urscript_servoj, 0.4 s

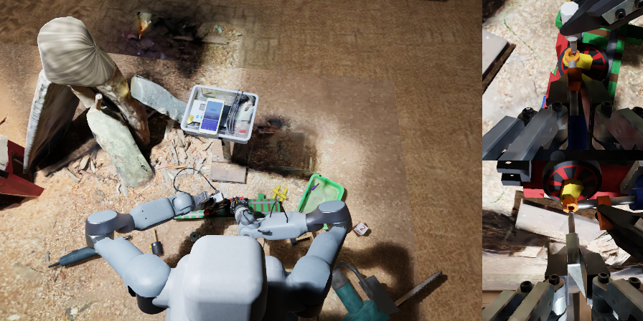R joints -8 60 -83 105 -93 -7 -60, 417 14 178, 66 26 -70, -34 94 2, 12. L joints 16 -40 66 -90 -46 6 13, 403 45 143, 24 -67 -70, -94 -35 2, 11. Camera 25 -30 1568, 40 1 -92, 3 -100 0
servoj([-0.1446, 1.0527, -1.4493, 1.8379, -1.6310, -0.1270, -1.0539]) # right
rq_move(226) # right
servoj([0.2765, -0.6909, 1.1544, -1.5718, -0.7951, 0.1029, 0.2296]) # left
rq_move(228) # left

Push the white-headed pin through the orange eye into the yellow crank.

servoj([-0.1644, 1.0730, -1.4767, 1.8252, -1.7013, -0.1511, -1.0989]) # right
rq_move(255) # right
rq_move(255) # left
